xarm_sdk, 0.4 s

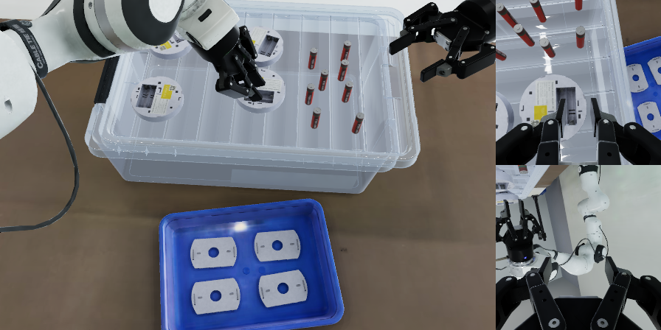R 498 -187 379, -53 83 -16, -84 -51 17, 70. L 526 41 264, -5 -49 -87, -99 12 -1, 31. Camera 1 13 910, 50 4 -87, 7 -100 -1
right.set_servo_cartesian([497.9, -186.7, 379.2, 134.7, 76.5, -103.5])
right.set_gripper_position(680)
left.set_servo_cartesian([525.8, 41.4, 264.4, -179.3, -29.8, -97.3])
left.set_gripper_position(299)

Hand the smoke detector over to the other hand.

right.set_servo_cartesian([498.6, -186.9, 378.6, 134.4, 76.5, -103.7])
right.set_gripper_position(681)
left.set_servo_cartesian([521.7, 37.7, 250.2, -180.5, -29.4, -94.4])
left.set_gripper_position(301)
